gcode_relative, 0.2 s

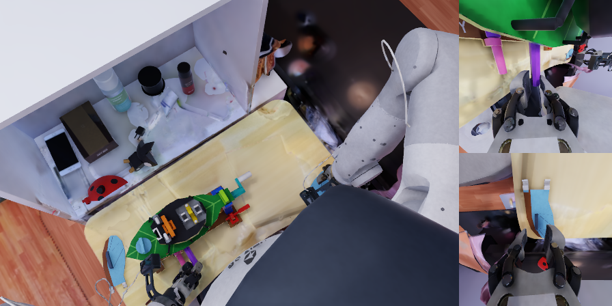R 164 -345 46, 1 3 -100, 100 -5 0, 33. L 192 104 69, 31 -71 -63, -3 -67 74, 17. Camera 131 39 1150, 25 -17 -95, -57 -82 0

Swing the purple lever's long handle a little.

T1 G91 G1 X0.0 Y0.0 Z0.0 A0.0 B0.0 C0.0 S34.2
T2 G91 G1 X0.5 Y-4.4 Z-2.7 A0.9 B-0.1 C0.0 S12.0
